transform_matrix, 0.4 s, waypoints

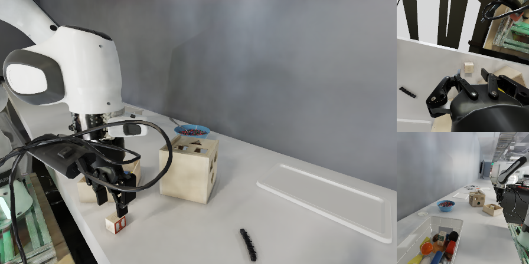R 184 -377 61, 2 0 -100, -23 97 0, 64. Camera 59 -748 357, 68 66 -32, 70 -71 4
matrix: -0.973 -0.230 0.017 0.184 -0.230 0.973 0.002 -0.377 -0.017 -0.002 -1.000 0.061; gripper: 0.064

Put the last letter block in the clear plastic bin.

matrix: -0.975 -0.220 -0.001 0.189 -0.220 0.975 -0.001 -0.383 0.001 0.000 -1.000 0.017; gripper: 0.060
